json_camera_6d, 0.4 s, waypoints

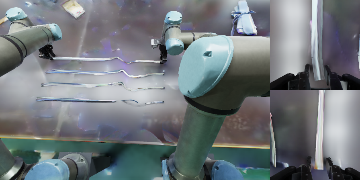R 178 -198 909, 0 42 91, 4 -91 42, 32. L -557 -223 921, 0 42 91, -4 91 -42, 32. Camera 765, 0 -42 -91
{"right": {"position": [0.178, -0.198, 0.909], "rotation": [-0.999, -0.036, 0.014, 0.039, -0.908, 0.418], "gripper": 0.032}, "left": {"position": [-0.557, -0.223, 0.921], "rotation": [0.999, 0.035, -0.017, -0.039, 0.907, -0.419], "gripper": 0.032}}

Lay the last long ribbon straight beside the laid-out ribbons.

{"right": {"position": [0.156, -0.189, 0.823], "rotation": [-0.999, -0.035, 0.013, 0.037, -0.908, 0.418], "gripper": 0.032}, "left": {"position": [-0.563, -0.244, 0.857], "rotation": [0.999, 0.039, -0.018, -0.042, 0.908, -0.417], "gripper": 0.032}}
